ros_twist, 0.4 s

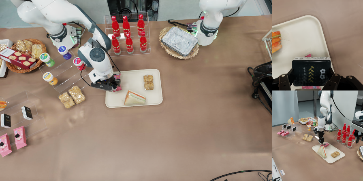R 402 366 80, -1 -1 -100, -27 -96 1, 70. Camera 842 548 1054, -37 -2 -93, 5 100 -4

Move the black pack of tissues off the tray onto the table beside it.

twist: {linear: {x: 0.035, y: -0.217, z: -0.053}, angular: {x: 0.01, y: 0.00, z: -0.48}}
gripper: {position: 0.030}
